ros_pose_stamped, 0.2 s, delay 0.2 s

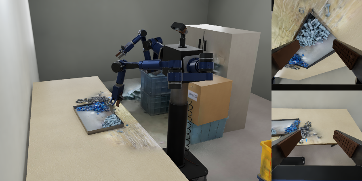R 319 -513 343, 78 -2 -62, -1 -100 1, 75. L 541 154 142, 16 -17 -97, 71 70 0, 75. Camera 945 1672 843, -33 -88 -34, -94 35 0
right_pose: {position: {x: 0.3191, y: -0.5129, z: 0.3433}, orientation: {x: 0.901, y: -0.002, z: 0.434, w: 0.008}}
right_gripper: {position: 0.0754}
left_pose: {position: {x: 0.5410, y: 0.1543, z: 0.1418}, orientation: {x: 0.383, y: 0.916, z: -0.047, w: 0.110}}
left_gripper: {position: 0.0754}

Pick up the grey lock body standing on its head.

right_pose: {position: {x: 0.3199, y: -0.5113, z: 0.3450}, orientation: {x: 0.901, y: -0.003, z: 0.434, w: 0.008}}
left_pose: {position: {x: 0.5620, y: 0.1315, z: 0.1163}, orientation: {x: 0.387, y: 0.914, z: -0.045, w: 0.111}}
